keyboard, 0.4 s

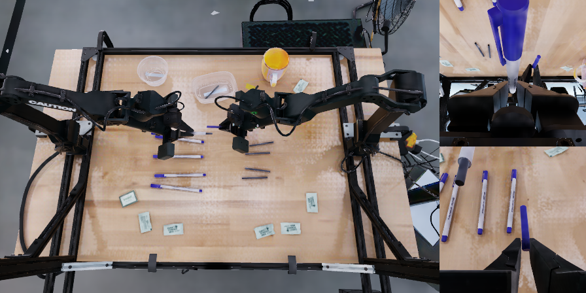R 3 872 347, -77 63 5, 7 0 100, 7. L -92 818 307, 76 65 -1, 1 0 100, 8. Camera 972, -1 95 31, 100 1 0

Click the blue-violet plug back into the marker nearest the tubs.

R> d40 r42 s36 q2 j1 x7 L> x8
